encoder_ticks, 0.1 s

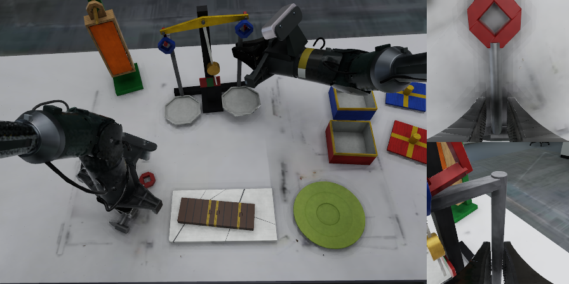R joints 14 123 -72 -59 -48 38, 495 -41 138, 58 78 -24, 80 -60 -5, 9. L joints -25 101 -45 -3 45 1, 218 196 18, -14 6 -99, -42 -91 0, 18. Camera 17 -2 569, 52 5 -85, -2 -100 -7
2202,3448,1233,1373,1503,2480,9,1768,3200,1535,2016,2554,2056,18

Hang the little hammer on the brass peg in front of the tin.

2197,3454,1220,1362,1523,2493,0,1768,3203,1536,2016,2548,2055,0
